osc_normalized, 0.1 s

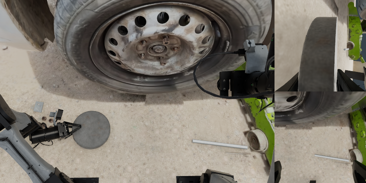R 270 -291 466, 45 0 -89, 1 -100 0, 98. L 259 283 48, 31 -87 -39, -1 -42 91, 43. Camera 20 -16 981, 41 1 -91, -1 -100 -2

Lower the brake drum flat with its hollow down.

[0.000, 0.000, 0.000, 0.000, 0.000, 0.000, -1.00, 0.000, 0.001, 0.009, 0.033, 0.008, 0.014, -0.01]
